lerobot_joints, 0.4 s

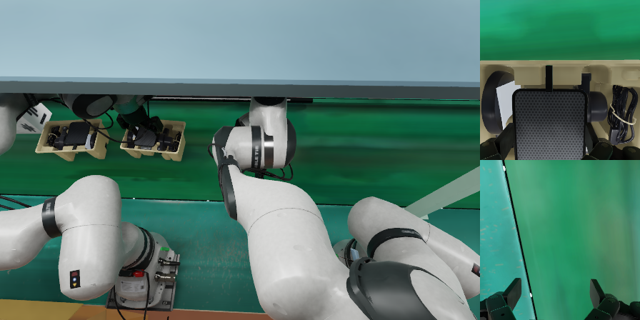R joints -33 -50 84 -150 62 121 -77, 279 -40 141, 0 0 -100, 99 -17 0, 82. L joints -77 -69 89 -147 77 106 -38, 410 385 115, 0 -1 -100, -8 -100 1, 81. Camera -106 -1 931, 46 4 -89, 4 -100 -3
{"right_j1.pos": -32.8, "right_j2.pos": -49.8, "right_j3.pos": 83.5, "right_j4.pos": -149.6, "right_j5.pos": 61.6, "right_j6.pos": 120.8, "right_j7.pos": -77.4, "right_grip.pos": 92, "left_j1.pos": -77.3, "left_j2.pos": -69.3, "left_j3.pos": 88.8, "left_j4.pos": -146.5, "left_j5.pos": 76.8, "left_j6.pos": 106.4, "left_j7.pos": -38.4, "left_grip.pos": 91}

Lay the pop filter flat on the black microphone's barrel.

{"right_j1.pos": -32.8, "right_j2.pos": -49.8, "right_j3.pos": 83.5, "right_j4.pos": -149.6, "right_j5.pos": 61.6, "right_j6.pos": 120.8, "right_j7.pos": -77.4, "right_grip.pos": 92, "left_j1.pos": -77.5, "left_j2.pos": -69.0, "left_j3.pos": 89.7, "left_j4.pos": -146.7, "left_j5.pos": 77.2, "left_j6.pos": 107.0, "left_j7.pos": -39.6, "left_grip.pos": 46}
